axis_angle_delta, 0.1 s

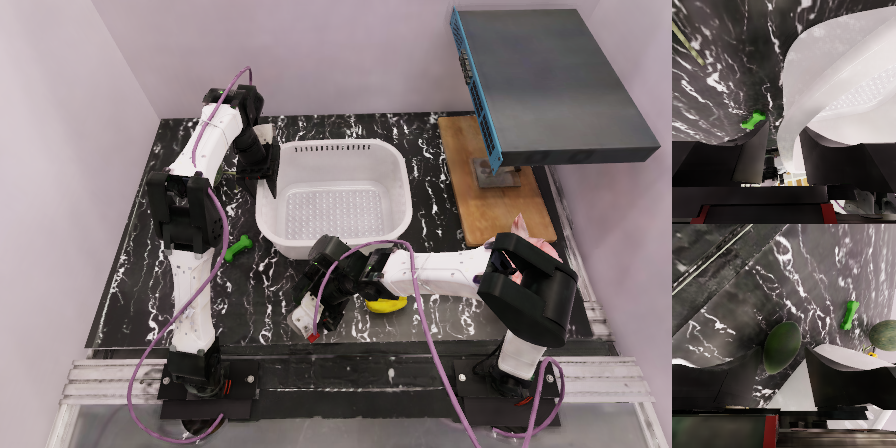R 174 93 42, -7 64 -76, 57 66 50, 69. L 412 213 107, 0 -14 -99, -6 -99 14, 45. Camera -116 24 852, 50 2 -86, 0 -100 -2

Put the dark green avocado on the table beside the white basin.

right position: -0.4 0.4 0.1; rotation: 0.65 0.21 0.73 2.1; gripper: 7.0
left position: 0.0 0.0 0.0; gripper: 4.6
